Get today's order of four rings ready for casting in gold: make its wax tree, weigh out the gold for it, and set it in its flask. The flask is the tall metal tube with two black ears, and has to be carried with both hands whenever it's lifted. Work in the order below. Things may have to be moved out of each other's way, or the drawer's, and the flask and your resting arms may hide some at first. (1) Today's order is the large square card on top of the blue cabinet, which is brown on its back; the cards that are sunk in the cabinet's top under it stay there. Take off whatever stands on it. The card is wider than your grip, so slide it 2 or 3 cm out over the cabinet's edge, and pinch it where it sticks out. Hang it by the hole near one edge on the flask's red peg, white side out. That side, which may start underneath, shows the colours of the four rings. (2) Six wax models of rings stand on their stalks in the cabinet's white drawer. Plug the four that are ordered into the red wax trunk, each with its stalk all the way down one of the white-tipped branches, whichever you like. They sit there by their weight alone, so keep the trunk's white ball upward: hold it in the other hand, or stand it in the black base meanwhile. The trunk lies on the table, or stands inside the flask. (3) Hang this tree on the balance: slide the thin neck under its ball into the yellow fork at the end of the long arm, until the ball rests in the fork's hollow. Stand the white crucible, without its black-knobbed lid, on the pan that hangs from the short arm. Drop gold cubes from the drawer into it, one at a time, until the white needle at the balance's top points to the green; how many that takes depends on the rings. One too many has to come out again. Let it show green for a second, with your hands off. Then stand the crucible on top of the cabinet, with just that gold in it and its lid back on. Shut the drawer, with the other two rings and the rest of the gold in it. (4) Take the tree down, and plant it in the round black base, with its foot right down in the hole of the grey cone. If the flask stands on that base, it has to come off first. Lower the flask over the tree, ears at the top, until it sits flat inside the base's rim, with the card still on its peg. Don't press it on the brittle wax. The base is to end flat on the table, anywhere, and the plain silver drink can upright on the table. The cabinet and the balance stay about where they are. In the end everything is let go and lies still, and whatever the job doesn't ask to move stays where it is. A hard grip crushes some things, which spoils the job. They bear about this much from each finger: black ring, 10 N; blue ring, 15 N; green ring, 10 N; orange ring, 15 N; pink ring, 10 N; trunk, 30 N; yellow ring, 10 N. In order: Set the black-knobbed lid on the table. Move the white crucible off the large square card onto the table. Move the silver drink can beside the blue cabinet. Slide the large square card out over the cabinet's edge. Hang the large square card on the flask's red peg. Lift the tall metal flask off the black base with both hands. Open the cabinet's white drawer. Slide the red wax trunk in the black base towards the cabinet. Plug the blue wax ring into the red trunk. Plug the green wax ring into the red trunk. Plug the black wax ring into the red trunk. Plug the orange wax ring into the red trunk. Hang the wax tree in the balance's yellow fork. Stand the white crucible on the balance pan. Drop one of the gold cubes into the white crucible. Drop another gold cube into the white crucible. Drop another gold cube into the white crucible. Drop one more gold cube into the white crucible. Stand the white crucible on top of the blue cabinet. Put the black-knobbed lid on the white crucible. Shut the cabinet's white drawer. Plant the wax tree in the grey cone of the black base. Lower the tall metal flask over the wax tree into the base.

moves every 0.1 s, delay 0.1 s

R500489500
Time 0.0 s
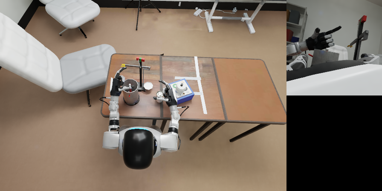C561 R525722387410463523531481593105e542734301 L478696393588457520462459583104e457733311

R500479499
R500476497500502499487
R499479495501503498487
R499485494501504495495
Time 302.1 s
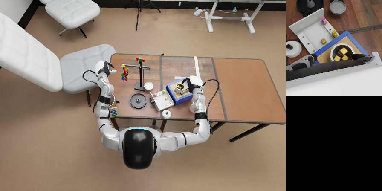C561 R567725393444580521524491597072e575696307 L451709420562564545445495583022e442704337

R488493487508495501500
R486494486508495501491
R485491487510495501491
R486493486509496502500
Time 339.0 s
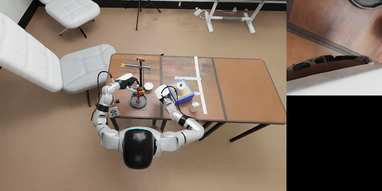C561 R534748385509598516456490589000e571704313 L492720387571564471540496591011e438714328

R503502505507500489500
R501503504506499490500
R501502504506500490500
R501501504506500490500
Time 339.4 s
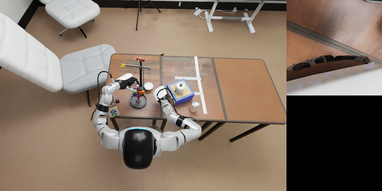C561 R535751385521596519456491589000e569707315 L492720387571564471540496591011e438714328

R504503505506499491500
R506505507505499493500
R509506508505499495500
R509505507504498497500
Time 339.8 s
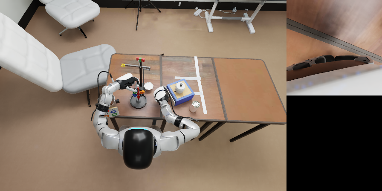C561 R537753387529593522456493590000e568709316 L492720387571564471540496591011e438714328

R508503505503498498500 L500502500
R506501504502498499500 L500504501
R505500504 L500506501
R505498505502498499500 L499507501
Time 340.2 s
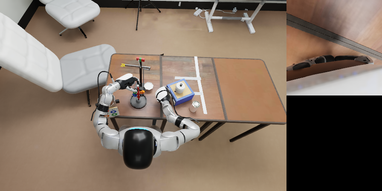C561 R541755388530593523456492589000e568709316 L492720387571564471541496591011e438714328

R505498505 L499506501
R505497505502498499500 L499506500
R505496505503498499500 L499505500
R505495506503498499500 L499504500
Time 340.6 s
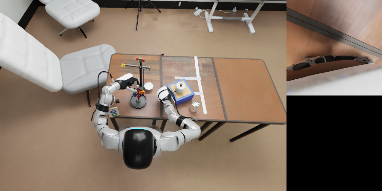C561 R543756389529593522455493589000e568708315 L492721387571564471541496591011e438714328

R505495505503499499500 L499504500
R503495503 L499504500
R501495503503499499500 L499504500
R501495503503499498500 L499503500
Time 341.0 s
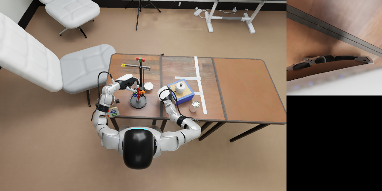C561 R544756390529593522455493589000e569708315 L492721387571564471541496591011e438714328

R501495503503499498500
R501495503503499498500
R501495503503500498500
R501496502
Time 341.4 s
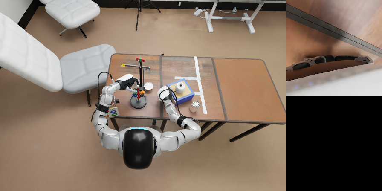C561 R544756390529593523454492589000e569708315 L492722387571564471540496591011e438715328

R501496502
R501497501
R501498501
R501499501
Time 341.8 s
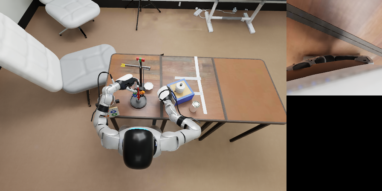C561 R544755390530592525454491588000e569708315 L492722387571564471540496591011e438715328

hold
hold
R495500498 L499500500
R489501495 L498500500
R485498492 L499500500
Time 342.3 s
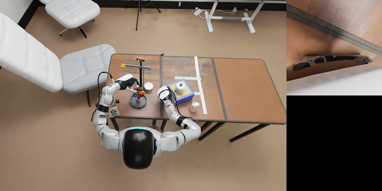C561 R544755390531592525455491589000e569708315 L492722387571564471541496591011e438715328

R479496488 L498500500
R478494485497497501514 L498501500
R476490485497496502507 L498502500
R480490487496496506500 L499502500
